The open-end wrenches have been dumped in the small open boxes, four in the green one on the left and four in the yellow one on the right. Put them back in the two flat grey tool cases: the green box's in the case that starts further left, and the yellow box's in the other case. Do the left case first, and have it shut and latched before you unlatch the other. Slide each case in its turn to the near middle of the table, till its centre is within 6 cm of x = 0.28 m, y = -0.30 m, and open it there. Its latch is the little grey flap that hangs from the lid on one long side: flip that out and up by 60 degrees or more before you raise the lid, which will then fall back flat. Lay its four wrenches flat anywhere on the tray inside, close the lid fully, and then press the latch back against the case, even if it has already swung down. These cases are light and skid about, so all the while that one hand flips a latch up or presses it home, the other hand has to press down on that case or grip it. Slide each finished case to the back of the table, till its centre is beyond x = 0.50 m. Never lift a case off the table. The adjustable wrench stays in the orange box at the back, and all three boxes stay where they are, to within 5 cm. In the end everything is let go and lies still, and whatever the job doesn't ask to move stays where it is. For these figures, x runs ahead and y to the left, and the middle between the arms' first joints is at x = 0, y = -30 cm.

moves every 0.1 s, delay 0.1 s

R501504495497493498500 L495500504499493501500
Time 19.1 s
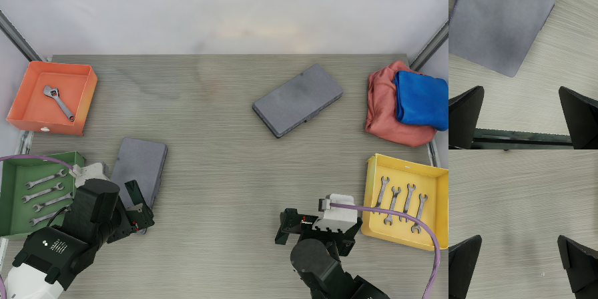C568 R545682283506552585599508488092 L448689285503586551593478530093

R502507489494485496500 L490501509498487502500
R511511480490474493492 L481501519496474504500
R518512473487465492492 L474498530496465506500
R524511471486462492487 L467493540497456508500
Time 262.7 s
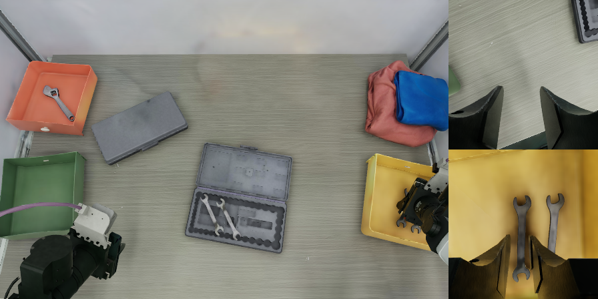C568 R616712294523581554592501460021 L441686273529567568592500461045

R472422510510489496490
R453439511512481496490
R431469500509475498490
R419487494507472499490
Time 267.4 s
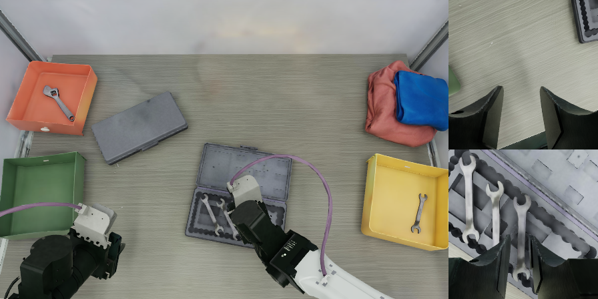C568 R512709288470575559590501544021 L441686273529567568592500461045

R504515495497499497490
R504515495497499497490
R504515495497499497490
R504514495497499497490
R504511495498499498490
R503507496
R502505496
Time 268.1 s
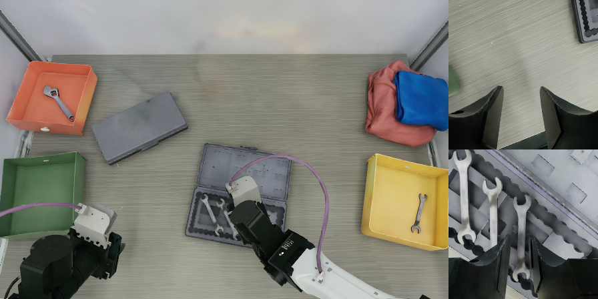C568 R512711288472577557589500545021 L441686273529567568592500461045

R501503497
R501501498
R501501499
hold
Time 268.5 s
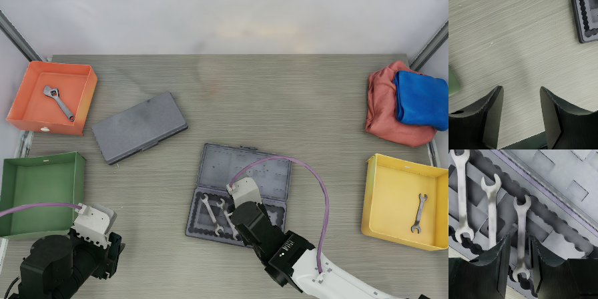C568 R513712287471577557589500545021 L441686273529567568592500461045

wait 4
R501501499499501500514
R501501499499501500511
R501500499499501500509
hold
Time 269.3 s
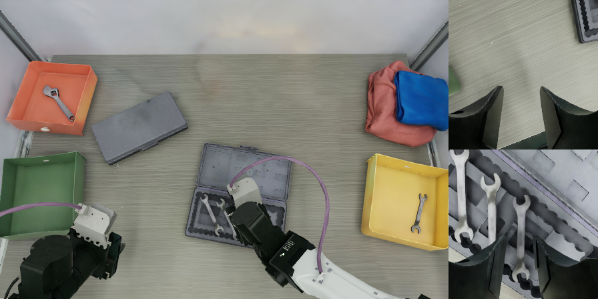C568 R513712287471577557589500545032 L441686273529567568592500461045

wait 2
R500494499501500501500
R500489499502500502500
R504476498504500504500
R507464497507501507500
R529457498506507504500
R550456500504513499500
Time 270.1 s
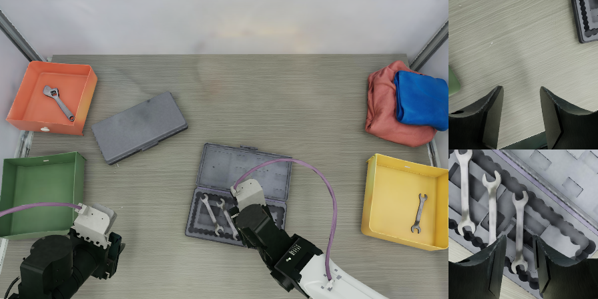C568 R515705286468573560589502545031 L441686273529567568592500461045

R571464503500519494500
R585473503498522491500
R590482502499523491500
R591487502501523493500
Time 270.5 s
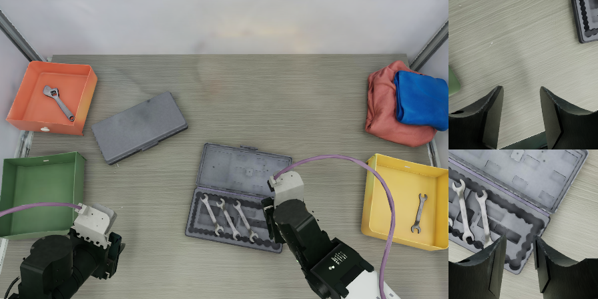C568 R536693289483572567597501524031 L441686273529567568592500461045

R592492501504522494500
R591495502505521494500
R589497503506519495500
R585497504506517496500
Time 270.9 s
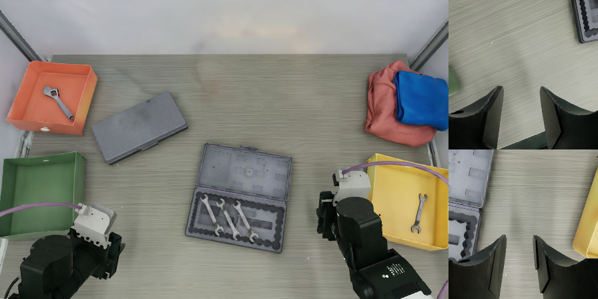C568 R567691289506569572600497495031 L441686273529567568592500461045

R584496506507517496500
R583492511510516496500
R583489514512516496500
R585488516512516495500
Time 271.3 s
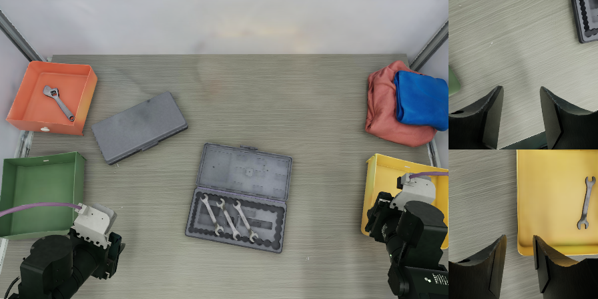C568 R596692287527567569594495468031 L441686273529567568592500461045

R582491516512516495500
R578492517512516494500
R558498518512510494500
R542504518511504493500
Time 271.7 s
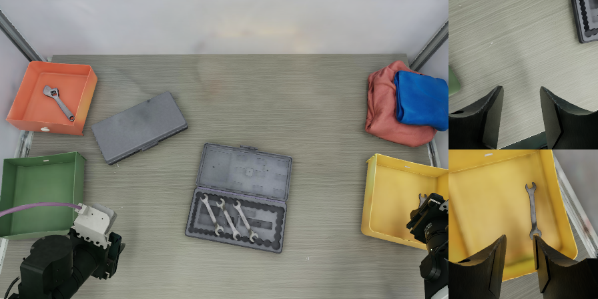C568 R620697285543565563584496446031 L441686273529567568592500461045

R523513516510499493500
R511524510507497494500
R504524506505497496500
R502517506504498496500
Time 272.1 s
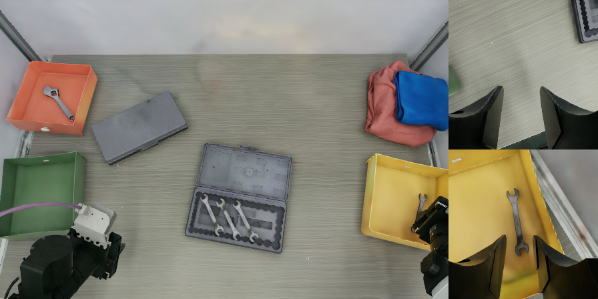C568 R624707285544564563584497445031 L441686273529567568592500461045

R505501509506498495500
R506492511506498495500
R506489511505498495500
R505491509504498496500
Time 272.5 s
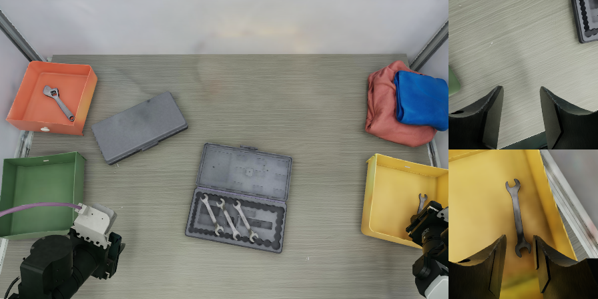C568 R624710285544562564584497445031 L441686273529567568592500461045

R504492508504498496500
R504492508504498497500
R503493507503498497500
R502496504
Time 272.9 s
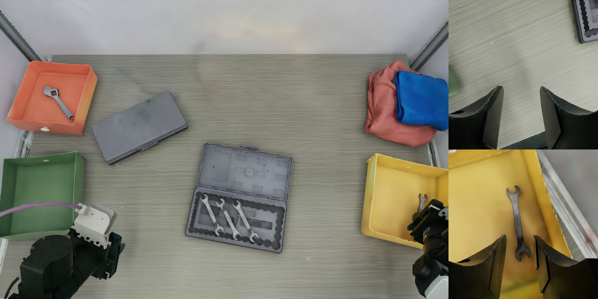C568 R625708287545560566584496446031 L441686273529567568592500461045

R502498502
R501499501
hold
hold
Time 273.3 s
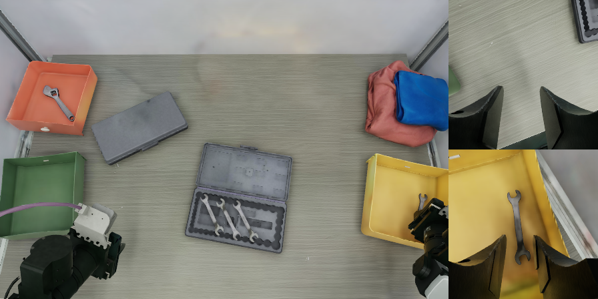C568 R625708287545559567585495447031 L441686273529567568592500461045

hold
R501502502499500501500
R501505505
R502510510497499503500
R503511516496499503500
R504509518496499503500
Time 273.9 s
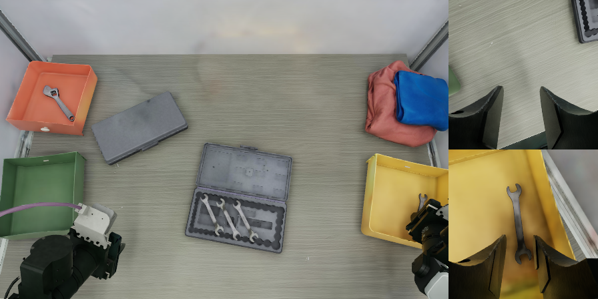C568 R625713287543563564585496447031 L441686273529567568592500461045

R504508517497499502500
R502506512498499502500
R499505508
R498503506498499501500
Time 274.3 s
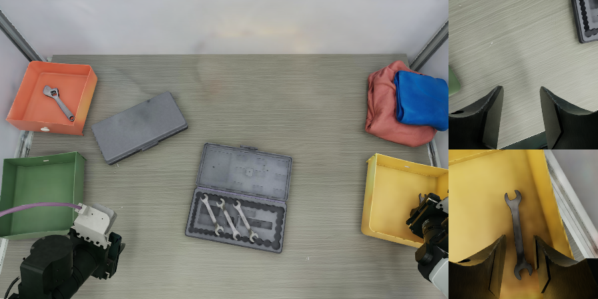C568 R627715290542565563585496447031 L441686273529567568592500461045

R497503504
R496504503
R496503502
R496503502
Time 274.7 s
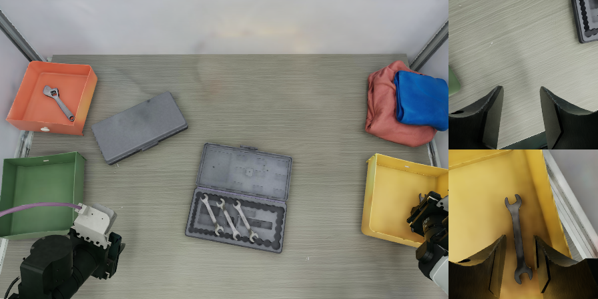C568 R628715291542565563585496447031 L441686273529567568592500461045

R496503502
R496503502
R496503501
R496503499
R497503497
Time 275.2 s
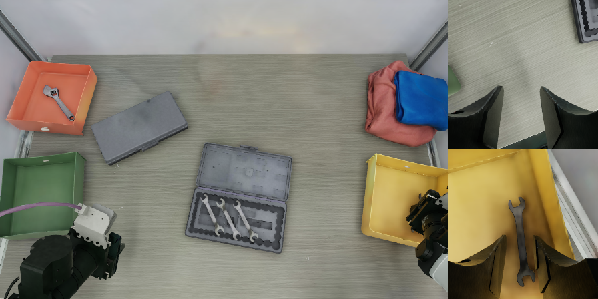C568 R627715292541566563586496449031 L441686273529567568592500461045

R498503497
R498503497
R498503497
R498503497
R498503497
R498503497
R498503497
R498503497
R498503497499500501476
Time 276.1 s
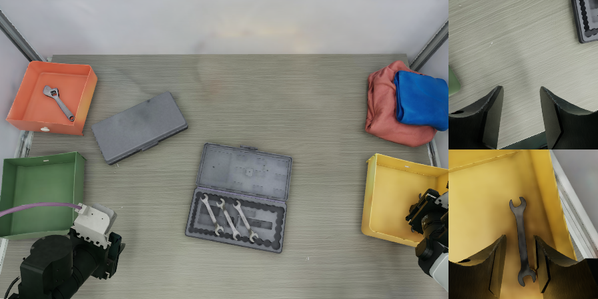C568 R627715292541566563586496449031 L441686273529567568592500461045

R498503497499500501476
R499503497499501501483
R500502496499501501487
R500502496499501501487
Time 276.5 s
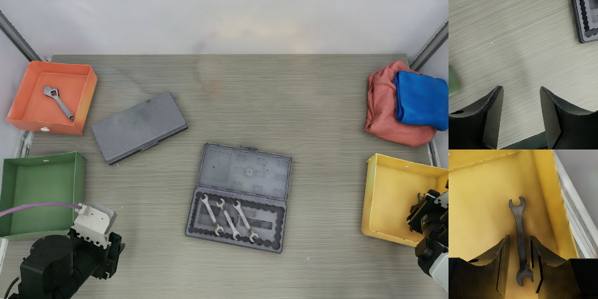C568 R626715293540566563586497449021 L441686273529567568592500461045

R500502497499501501487
R499499495500501500490
R498495493
R495476491
R493458491501501499490
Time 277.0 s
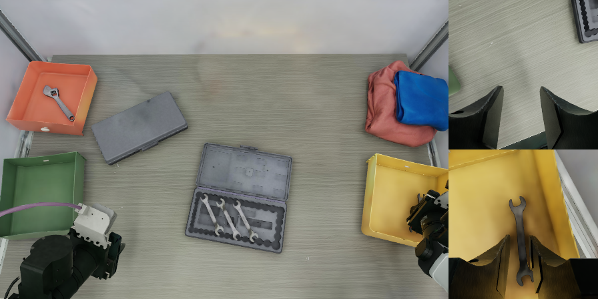C568 R625715291539568562586497449021 L441686273529567568592500461045

R487435498504498498490
R485415510508496496490
R462425517511485496490
R439444516512475497490
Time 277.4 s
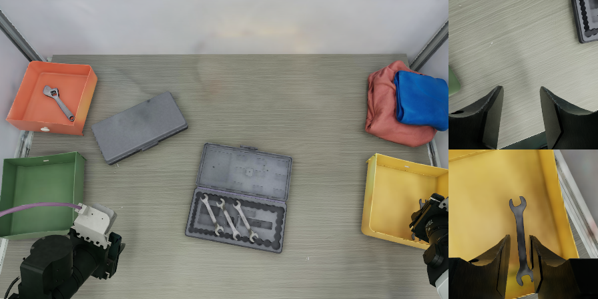C568 R619698289537568563588496453021 L441686273529567568592500461045

R418473505510469499490
R408489500508466501490
R405494498508465501490
R406490502509465501490
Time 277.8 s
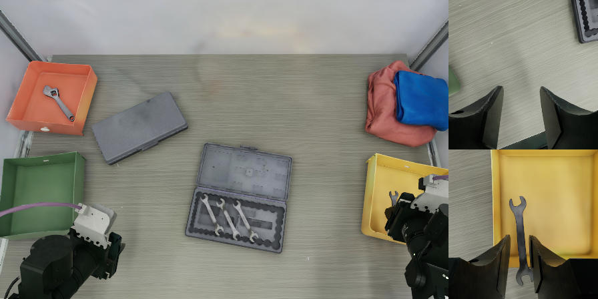C568 R591695287513567573599499483021 L441686273529567568592500461045

R408486505511465502490
R410486507512467503490
R415490508513474504490
R419492510513480505490
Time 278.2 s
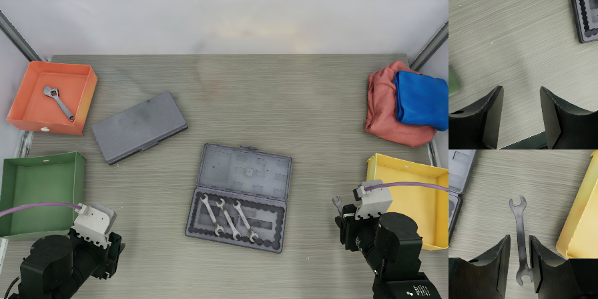C568 R562697284483567572597500522021 L441686273529567568592500461045

R423493514514490506490
R426493518515499507490
R428495518515504508490
R431495518515506509490
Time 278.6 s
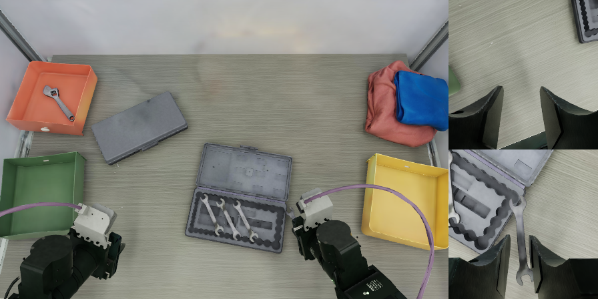C568 R539704280473570567592498539021 L441686273529567568592500461045

R445491520514507510490
R454484522514506511490
R465472527515506513490
R471467527514504514490
